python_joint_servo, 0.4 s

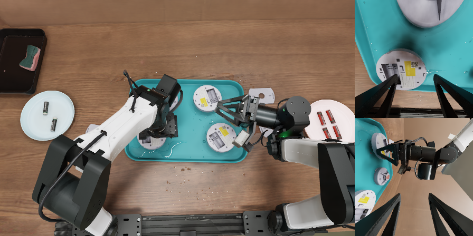R joints 1 98 26 71 -72 -98, 308 -82 185, 28 96 0, -12 4 99, 54. L joints -30 104 68 -54 0 -31, 277 94 58, -1 -1 -100, 4 -100 1, 69. Camera 63 35 809, 33 0 -94, -3 -100 -1
right.servo_j([0.020, 1.717, 0.454, 1.248, -1.265, -1.709])
right.gripper.move(0.054)
left.servo_j([-0.516, 1.820, 1.182, -0.939, 0.002, -0.549])
left.gripper.move(0.069)

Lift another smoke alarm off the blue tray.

right.gripper.move(0.055)
left.servo_j([-0.503, 1.841, 1.156, -0.899, -0.002, -0.577])
